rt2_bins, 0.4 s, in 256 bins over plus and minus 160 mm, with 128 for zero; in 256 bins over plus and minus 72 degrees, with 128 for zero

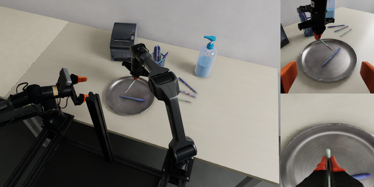R 353 29 78, 11 8 -99, -14 -99 -9, 5. L 127 177 190, 68 -66 -31, -70 -71 -3, 99. Camera -398 -278 1019, 56 21 -80, 36 -93 0

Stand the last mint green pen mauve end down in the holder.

0 128 128 128 128 128 128 255 128 128 128 128 128 128 0
